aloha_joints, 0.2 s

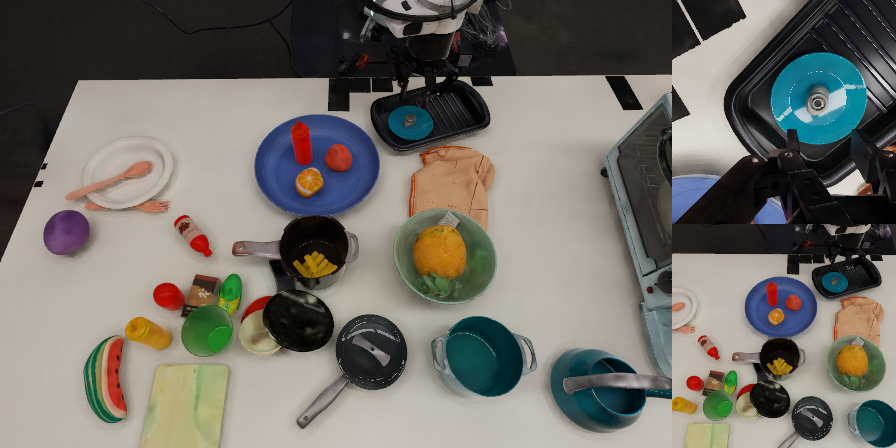R joints -7 -6 6 -156 -2 152 26, 400 -11 92, 0 -2 -100, 44 90 -2, 42. Camera 976 -170 661, -45 0 -89, 0 100 0
[-0.124, -0.106, 0.103, -2.731, -0.031, 2.647, 0.453, 0.48]

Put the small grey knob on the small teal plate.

[-0.107, -0.172, 0.096, -2.742, 0.031, 2.587, 0.392, 0.48]
